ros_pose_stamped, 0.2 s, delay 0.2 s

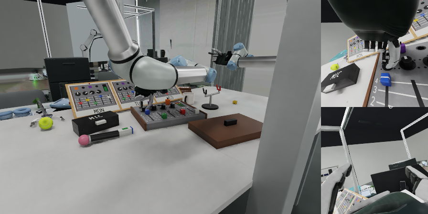R 771 -800 395, 59 71 37, 80 -53 -27, 94, tips 37 78 213, 34 190 206, 11 102 144, -14 105 142, -31 108 141. L 538 61 62, -7 25 -97, 97 26 0, 29, tips -29 98 211, -32 141 212, -14 98 148, 10 103 143, 26 109 141. Camera -361 557 398, 78 -54 -31, -57 -82 0
right_pose: {position: {x: 0.7712, y: -0.8000, z: 0.3951}, orientation: {x: -0.537, y: -0.160, z: -0.690, w: 0.458}}
right_gripper: {position: 0.0940}
right_thumb: {thumb_x: 0.0375, thumb_y: 0.0783, thumb_z: 0.2132}
right_index: {index_x: 0.0340, index_y: 0.1897, index_z: 0.2062}
right_middle: {middle_x: 0.0109, middle_y: 0.1023, middle_z: 0.1442}
right_ring: {ring_x: -0.0140, ring_y: 0.1046, ring_z: 0.1422}
right_little: {little_x: -0.0314, little_y: 0.1078, little_z: 0.1413}
left_pose: {position: {x: 0.5378, y: 0.0612, z: 0.0623}, orientation: {x: -0.602, y: -0.787, z: -0.079, w: 0.104}}
left_gripper: {position: 0.0289}
left_thumb: {thumb_x: -0.0294, thumb_y: 0.0975, thumb_z: 0.2113}
left_index: {index_x: -0.0315, index_y: 0.1406, index_z: 0.2118}
left_middle: {middle_x: -0.0144, middle_y: 0.0977, middle_z: 0.1479}
left_ring: {ring_x: 0.0098, ring_y: 0.1033, ring_z: 0.1434}
left_little: {little_x: 0.0265, little_y: 0.1085, little_z: 0.1405}

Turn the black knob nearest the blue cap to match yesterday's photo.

left_pose: {position: {x: 0.5378, y: 0.0611, z: 0.0623}, orientation: {x: -0.670, y: -0.731, z: -0.088, w: 0.097}}
left_gripper: {position: 0.0213}
left_index: {index_x: -0.0316, index_y: 0.1411, index_z: 0.2119}
